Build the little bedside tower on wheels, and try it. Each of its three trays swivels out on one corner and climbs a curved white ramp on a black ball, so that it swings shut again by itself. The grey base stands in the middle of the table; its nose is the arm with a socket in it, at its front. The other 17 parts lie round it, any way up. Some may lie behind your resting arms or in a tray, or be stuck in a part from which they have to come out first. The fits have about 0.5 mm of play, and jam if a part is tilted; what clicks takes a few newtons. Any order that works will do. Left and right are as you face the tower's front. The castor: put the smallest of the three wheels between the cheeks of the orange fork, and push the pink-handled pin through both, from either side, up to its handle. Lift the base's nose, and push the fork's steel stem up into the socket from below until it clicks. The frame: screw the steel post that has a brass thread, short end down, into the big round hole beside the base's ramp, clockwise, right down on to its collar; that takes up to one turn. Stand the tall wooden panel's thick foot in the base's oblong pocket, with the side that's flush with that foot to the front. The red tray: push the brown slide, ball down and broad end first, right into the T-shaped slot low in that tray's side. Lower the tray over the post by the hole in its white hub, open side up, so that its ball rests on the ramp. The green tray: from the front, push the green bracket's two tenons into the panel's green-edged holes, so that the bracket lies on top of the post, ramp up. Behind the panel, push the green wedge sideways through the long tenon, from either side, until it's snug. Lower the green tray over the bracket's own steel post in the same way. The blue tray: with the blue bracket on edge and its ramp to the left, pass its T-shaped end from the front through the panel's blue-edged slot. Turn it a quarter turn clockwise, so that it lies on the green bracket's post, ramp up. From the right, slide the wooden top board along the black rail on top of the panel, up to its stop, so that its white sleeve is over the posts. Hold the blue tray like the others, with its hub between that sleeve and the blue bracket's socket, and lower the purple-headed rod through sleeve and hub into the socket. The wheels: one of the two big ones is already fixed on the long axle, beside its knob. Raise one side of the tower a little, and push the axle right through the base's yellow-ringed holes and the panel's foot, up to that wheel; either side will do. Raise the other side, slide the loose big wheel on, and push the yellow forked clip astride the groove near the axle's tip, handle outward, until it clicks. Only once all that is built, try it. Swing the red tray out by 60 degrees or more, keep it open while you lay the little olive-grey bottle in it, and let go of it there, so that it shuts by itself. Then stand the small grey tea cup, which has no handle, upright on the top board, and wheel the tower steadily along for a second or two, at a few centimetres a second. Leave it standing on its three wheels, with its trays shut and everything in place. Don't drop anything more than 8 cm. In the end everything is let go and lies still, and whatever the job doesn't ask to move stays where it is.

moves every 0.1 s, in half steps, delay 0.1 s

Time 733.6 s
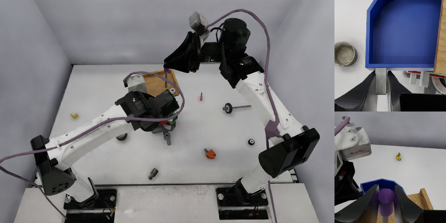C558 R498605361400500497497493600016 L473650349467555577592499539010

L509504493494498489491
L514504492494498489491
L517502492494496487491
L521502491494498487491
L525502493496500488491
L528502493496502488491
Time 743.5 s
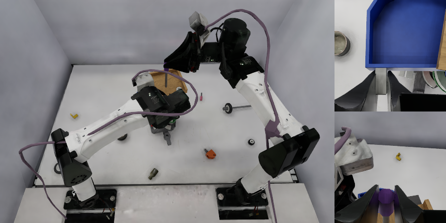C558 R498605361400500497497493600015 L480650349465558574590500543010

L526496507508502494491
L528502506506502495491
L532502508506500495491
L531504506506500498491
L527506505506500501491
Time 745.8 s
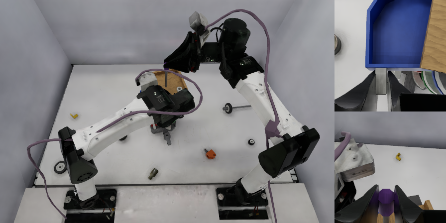C558 R498605361400500497497493600015 L483650351464557574589497545010

L507508499
L507508499
L507508499
L507508499
L507508499
L507508499
L507508499
L506506501
L503502500
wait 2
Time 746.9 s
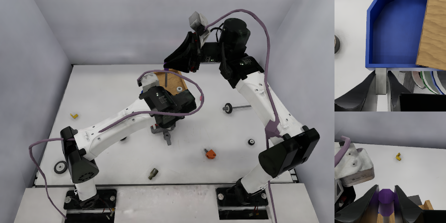C558 R498605361400500497497493600015 L484651351465557574590498544010

hold
L503502500
L506502501501500502491
L508504501
L511504501504498502491
L512502503
L510498503
L506496501506496501491
L503494500506496501491
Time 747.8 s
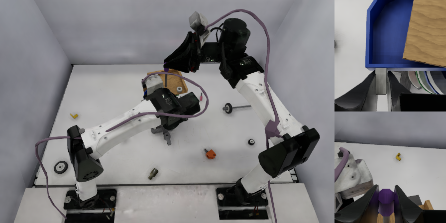C558 R498605361400500497497493600015 L487653351464555575590498544010

L502494499505496503491
L500496497505496503491
L498496497504496505491
L498496497505496503491
L495494497504496505491
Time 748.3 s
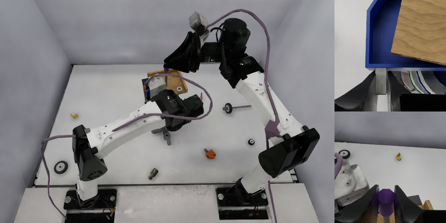C558 R498605361400500497497493600015 L490654351463553577589496546010

L492494496
L490492497
L489492496
L489492496
L490494497
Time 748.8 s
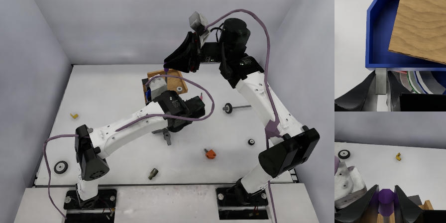C558 R498605361400500497497493600015 L490654351462551577588495547010

L490494497
L490494497
L490494497
L490494497
L492494496
L493496498
L496498498
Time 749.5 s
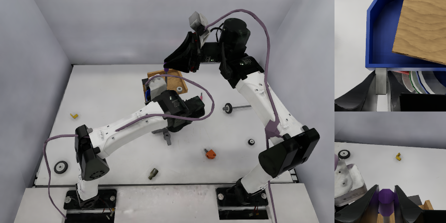C558 R498605361400500497497493600015 L489653351461551577588497547010

hold
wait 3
R509498508500494497490
R517496515500490497490
R525496516498484497490
R533500512496482498490
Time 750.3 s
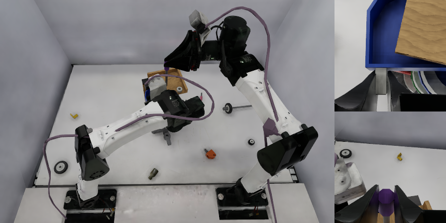C558 R499604362400500494494493600015 L489653351461551577588497547010

R534500504497480500490
R534494498500478500490
R533488497503476500490
R532484498503478500490
R525490496500482500490
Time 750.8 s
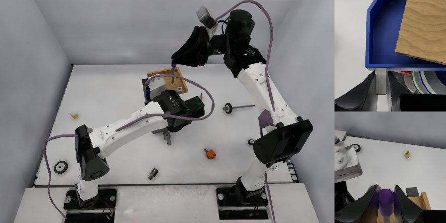C558 R505604365401500484484493598015 L489653351461551577588497547010

R521498491496484498490
R517502489493490498490
R514500492493494498490
R511498494493498498490
R508498497493498498490
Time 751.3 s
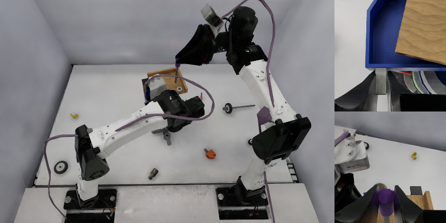C558 R508604365403500477477492597015 L489653351461551577588497547010

R508498497493500498490
R506498498493500498490
R506498498
R506496498
R506496498
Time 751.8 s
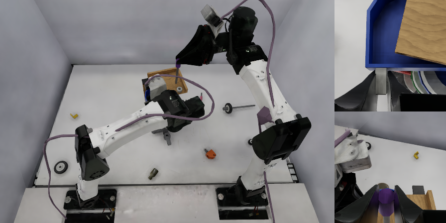C558 R508604364403500477477494597015 L489653351461551577588497547010

R506496498
R506496498
R504494499
R506494501
R506494501
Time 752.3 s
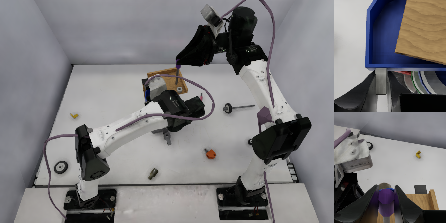C558 R508605364403500477477495597015 L489653351461551577588497547010

R506496501
R506498501
R502498503
R499494506503502500490
R498494507
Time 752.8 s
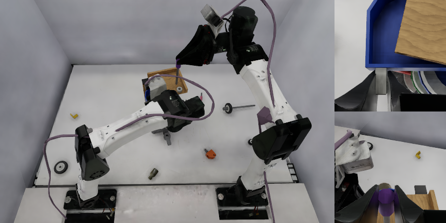C558 R508604364403500477477495597016 L489653351461551577588497547010

R498496507
R498500504
hold
hold
hold
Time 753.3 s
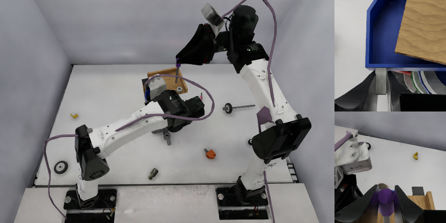C558 R508603364403500477477493597016 L489653351461551577588497547010

hold
hold
hold
R498500504
R500498503
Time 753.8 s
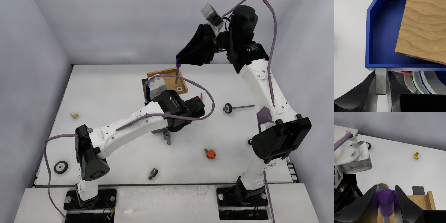C558 R508604364403500477477493597016 L489653351461551577588497547010

R500498503
R501500504
R498500504
R498500504
hold
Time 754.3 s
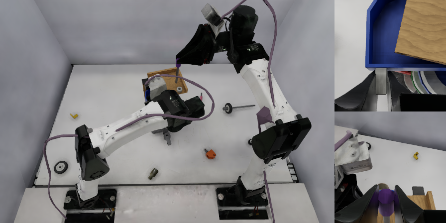C558 R508604364403500477477493597016 L489653351461551577588497547010

R501500504
R500500503
hold
hold
hold
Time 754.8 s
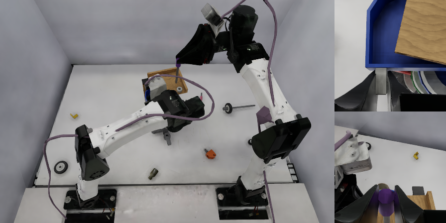C558 R508603364403500477477493597016 L489653351461551577588497547010

hold
hold
hold
hold
hold
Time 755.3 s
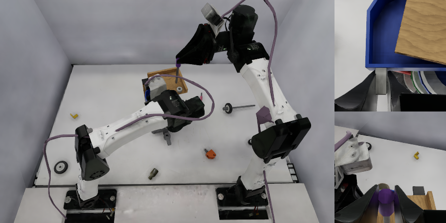C558 R508603364403500477477494597016 L489653351461551577588497547010

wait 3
R503500500501504502490
R506502501500508500490
R507504499500512500490
R509506495500516500490
R514498489501516502490
